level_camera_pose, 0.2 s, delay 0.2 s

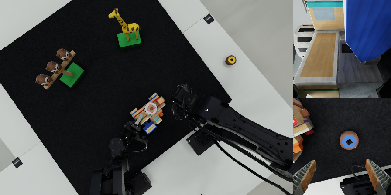R 170 703 -11, -6 100 -2, 96 7 29, 77. L -33 768 -50, 52 24 82, -20 97 -16, 62. Camera 833, 0 100 6, 100 0 0
R542676247494600498596507529077 L492692238552524582480597484062

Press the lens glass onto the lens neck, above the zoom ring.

R545679248496600501596503528072 L492692238552524582480597484041
